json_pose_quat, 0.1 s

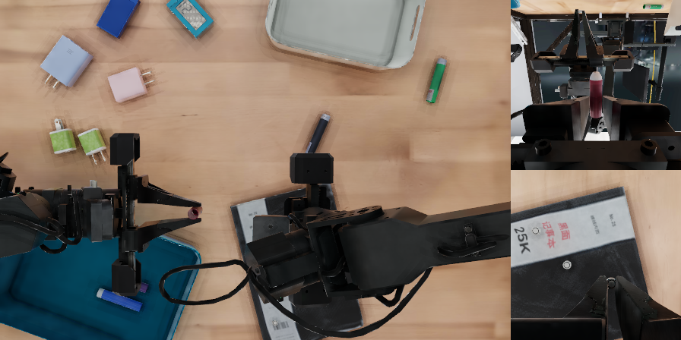R -100 -60 63, 0 26 -97, 100 -2 0, 6. L -75 66 157, -1 -100 -3, 100 -1 1, 13. Camera 4 -3 858, -4 -1 -100, -1 -100 1
{"right": {"position": [-0.100, -0.060, 0.063], "rotation": [0.093, -0.707, -0.695, -0.092], "gripper": 0.006}, "left": {"position": [-0.075, 0.066, 0.157], "rotation": [0.492, 0.511, 0.504, -0.493], "gripper": 0.013}}

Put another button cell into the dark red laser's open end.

{"right": {"position": [-0.091, -0.034, 0.106], "rotation": [0.119, -0.703, -0.691, -0.119], "gripper": 0.000}, "left": {"position": [-0.075, 0.067, 0.157], "gripper": 0.000}}
